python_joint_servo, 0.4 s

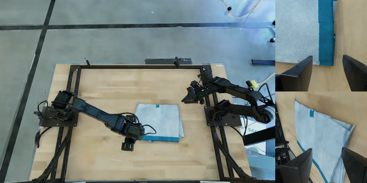R joints -59 61 20 -34 -51 29, 71 -264 84, -25 75 -61, 3 -62 -78, 38. L joints -18 111 79 -40 -5 -11, -126 52 70, -2 -30 -95, -99 11 -1, 39. Camera -298 38 1049, 41 -1 -91, -1 -100 1
right.servo_j([-1.026, 1.065, 0.347, -0.585, -0.886, 0.499])
right.gripper.move(0.038)
left.servo_j([-0.310, 1.938, 1.376, -0.703, -0.084, -0.193])
left.gripper.move(0.039)

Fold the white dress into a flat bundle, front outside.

left.servo_j([-0.315, 1.968, 1.400, -0.697, -0.086, -0.195])
left.gripper.move(0.038)
